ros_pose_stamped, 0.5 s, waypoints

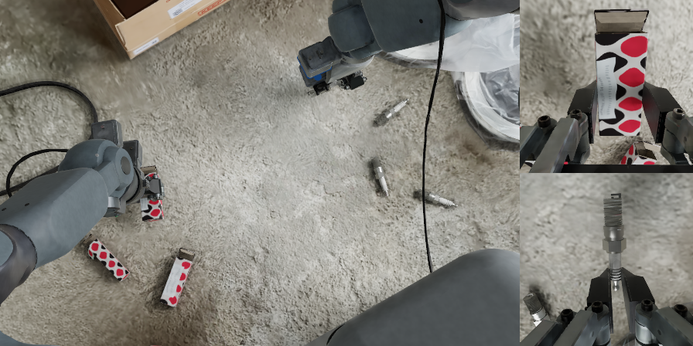R 439 -246 47, 1 1 -100, 100 -6 1, 10. L 413 157 50, -4 -12 -99, -36 -92 13, 33. Camera 140 84 1476, 15 -8 -99, -48 -88 0
right_pose: {position: {x: 0.4385, y: -0.2459, z: 0.0467}, orientation: {x: 0.729, y: 0.685, z: 0.006, w: 0.001}}
right_gripper: {position: 0.0097}
left_pose: {position: {x: 0.4132, y: 0.1570, z: 0.0501}, orientation: {x: 0.981, y: -0.183, z: -0.011, w: 0.064}}
left_gripper: {position: 0.0334}

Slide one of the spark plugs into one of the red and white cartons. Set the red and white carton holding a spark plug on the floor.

right_pose: {position: {x: 0.4355, y: -0.2241, z: 0.0514}, orientation: {x: 0.418, y: 0.907, z: 0.051, w: 0.022}}
right_gripper: {position: 0.0047}
left_pose: {position: {x: 0.3776, y: 0.1090, z: 0.0506}, orientation: {x: 0.975, y: -0.187, z: -0.023, w: 0.117}}
left_gripper: {position: 0.0285}
